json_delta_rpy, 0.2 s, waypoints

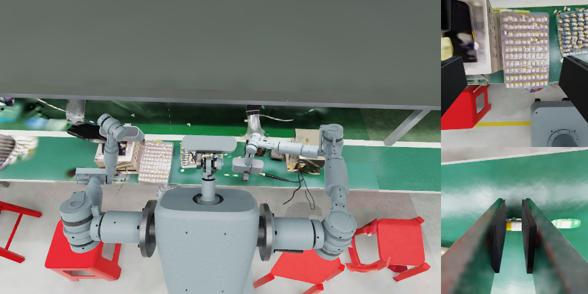R 432 -173 21, 0 1 -100, 8 100 1, 14. L 447 380 338, 32 0 -95, -2 -100 -1, 88. Camera -193 -29 1359, 52 0 -85, 3 -100 2

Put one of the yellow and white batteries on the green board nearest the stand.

{"right": {"position": {"x": -0.3, "y": 0.1, "z": -2.1}, "rotation": {"roll": 0.0, "pitch": 0.0, "yaw": 0.1}, "grip": 0.31}, "left": {"position": {"x": -0.6, "y": 1.8, "z": -0.9}}}
